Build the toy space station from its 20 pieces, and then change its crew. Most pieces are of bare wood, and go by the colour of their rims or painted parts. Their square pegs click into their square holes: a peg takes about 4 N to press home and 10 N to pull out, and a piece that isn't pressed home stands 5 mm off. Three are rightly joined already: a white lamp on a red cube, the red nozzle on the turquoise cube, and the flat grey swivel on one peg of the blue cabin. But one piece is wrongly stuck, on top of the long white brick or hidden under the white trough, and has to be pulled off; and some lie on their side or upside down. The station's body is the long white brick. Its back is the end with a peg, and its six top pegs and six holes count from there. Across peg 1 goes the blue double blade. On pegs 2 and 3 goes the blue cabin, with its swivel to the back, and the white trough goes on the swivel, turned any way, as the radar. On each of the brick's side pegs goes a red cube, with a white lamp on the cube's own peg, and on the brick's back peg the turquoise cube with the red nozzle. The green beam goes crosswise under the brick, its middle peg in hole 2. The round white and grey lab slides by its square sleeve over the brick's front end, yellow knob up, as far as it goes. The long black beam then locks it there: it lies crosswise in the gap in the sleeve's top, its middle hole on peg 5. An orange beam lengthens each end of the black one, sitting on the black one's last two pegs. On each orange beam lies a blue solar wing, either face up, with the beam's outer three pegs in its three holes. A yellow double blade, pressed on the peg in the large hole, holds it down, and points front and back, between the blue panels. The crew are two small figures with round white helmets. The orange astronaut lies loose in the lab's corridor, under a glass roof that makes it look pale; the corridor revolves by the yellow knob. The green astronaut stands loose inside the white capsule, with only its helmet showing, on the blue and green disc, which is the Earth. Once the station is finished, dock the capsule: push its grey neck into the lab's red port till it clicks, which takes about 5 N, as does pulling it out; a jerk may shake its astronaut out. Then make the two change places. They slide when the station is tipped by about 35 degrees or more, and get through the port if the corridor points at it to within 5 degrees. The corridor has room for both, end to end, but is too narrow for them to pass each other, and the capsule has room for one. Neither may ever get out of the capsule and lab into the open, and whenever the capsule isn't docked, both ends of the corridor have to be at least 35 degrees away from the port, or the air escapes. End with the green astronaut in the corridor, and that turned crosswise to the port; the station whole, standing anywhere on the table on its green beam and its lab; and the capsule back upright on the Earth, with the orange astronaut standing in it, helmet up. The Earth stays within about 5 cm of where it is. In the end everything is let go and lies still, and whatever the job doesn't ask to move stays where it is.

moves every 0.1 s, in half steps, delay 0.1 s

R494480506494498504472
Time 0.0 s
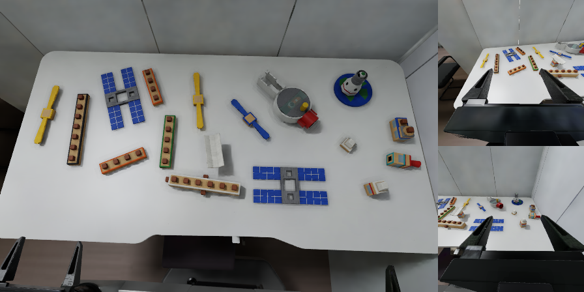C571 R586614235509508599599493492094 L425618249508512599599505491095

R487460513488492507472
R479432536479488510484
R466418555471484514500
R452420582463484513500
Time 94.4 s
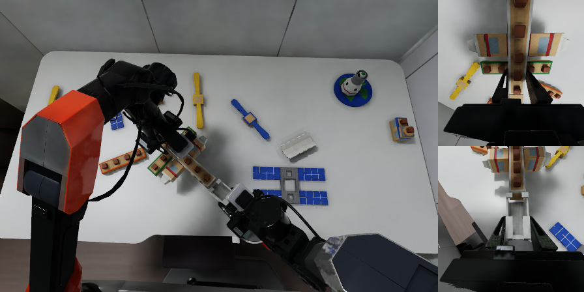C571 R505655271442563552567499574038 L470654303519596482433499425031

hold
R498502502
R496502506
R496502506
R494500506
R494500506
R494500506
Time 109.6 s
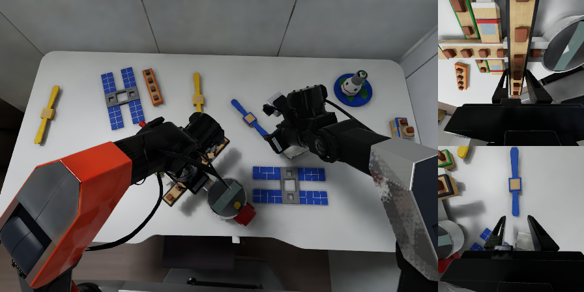C571 R537657314470587540579499561042 L481655282500600501575501434031

L498506496
L500508494
L501508492
L502508496
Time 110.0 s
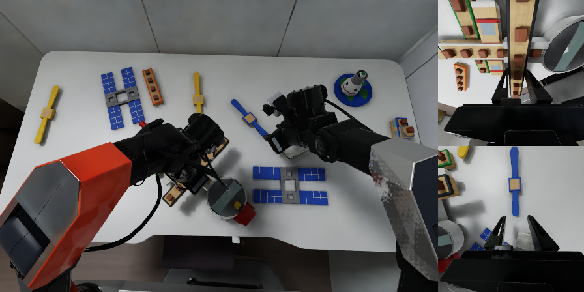C571 R537657314470587540579499561042 L481655282501600502575501434031

L502508500
L502508500
L500508498
L500508496
L500508498
L500506498
L500506498
L500506498
L500506498
L500506498
L500506498
L500506498
L500506498
L500506498
L500506498
L500498496
L502492494
L501492492
L501494490
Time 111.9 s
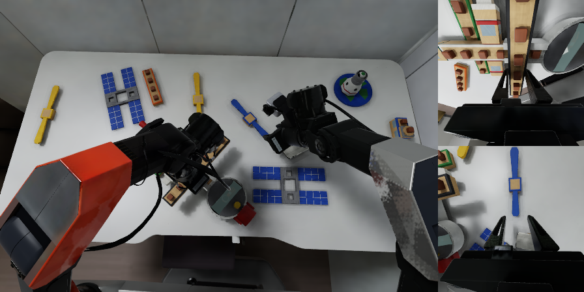C571 R537657314470587540579499561042 L482655283501600502575500434031

L499496492
L498498494
L498500496
L498502496
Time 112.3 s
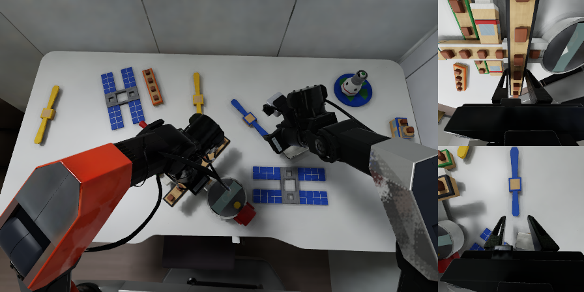C571 R537657314470587540579499561042 L482655282501600502575500434031

L496504496
L496504496
L498504496
L498504496
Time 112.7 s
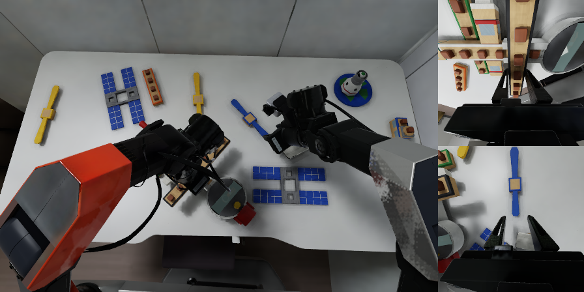C571 R537657314470587540579499561042 L482655282501600502575500434031

L496504496
L498504496
L498504496
L498504496
L498504496
L498504496
L498504496
L498504496
L498504496
L498504496
L498504496
L496498494
L496490494
L495490492
L495492492
L498492498
L498494498500500500490
L498494500
